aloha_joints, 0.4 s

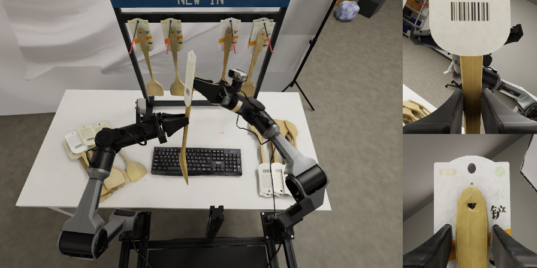R joints 19 97 -90 -52 -64 109, 285 41 571, 4 84 54, 80 30 -51, 36. L joints -7 62 -64 -91 67 55, 220 75 485, 30 -95 6, -84 -23 50, 18. Camera -146 24 1016, 51 0 -86, 0 -100 0
[-0.121, 1.088, -1.108, -1.588, 1.164, 0.965, 0.18, 0.338, 1.687, -1.570, -0.905, -1.121, 1.894, 0.36]

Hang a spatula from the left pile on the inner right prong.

[-0.121, 1.088, -1.108, -1.588, 1.163, 0.965, 0.00, 0.339, 1.692, -1.581, -0.901, -1.123, 1.888, 0.00]
